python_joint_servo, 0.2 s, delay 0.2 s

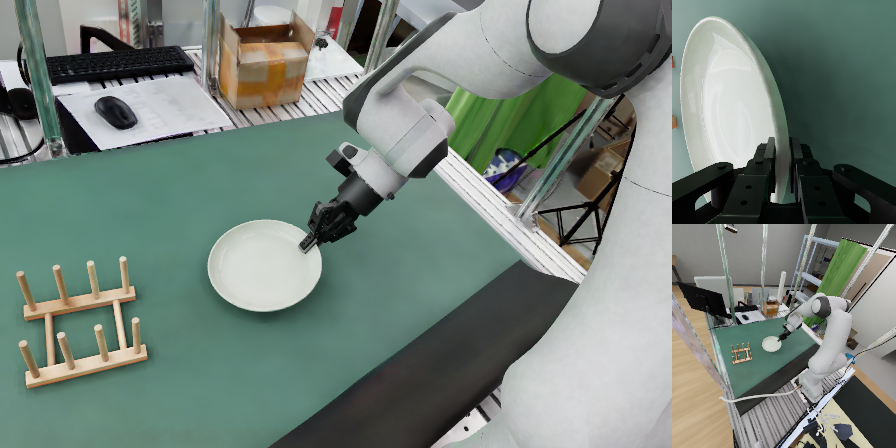R joints -15 25 -1 -130 53 127 -103, 469 -12 63, -1 65 -76, -3 -76 -65, 9. Camera 34 414 718, 49 -53 -69, -55 -80 23
arm.servo_j([-0.260, 0.435, -0.017, -2.274, 0.917, 2.217, -1.794])
arm.gripper.move(0.009)

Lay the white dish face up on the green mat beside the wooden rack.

arm.servo_j([-0.273, 0.521, -0.001, -2.193, 0.938, 2.195, -1.849])
arm.gripper.move(0.000)
